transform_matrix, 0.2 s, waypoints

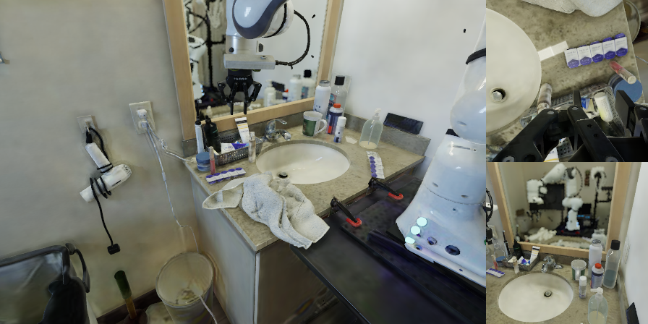R 532 230 251, 4 3 -100, 37 93 5, 40. Camera -104 622 498, 72 -46 -51, -54 -84 0
matrix: -0.928 0.370 0.040 0.532 0.372 0.928 0.033 0.230 -0.025 0.045 -0.999 0.251; gripper: 0.040

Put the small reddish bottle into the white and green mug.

matrix: -0.911 0.410 0.040 0.554 0.411 0.911 0.023 0.257 -0.027 0.038 -0.999 0.225
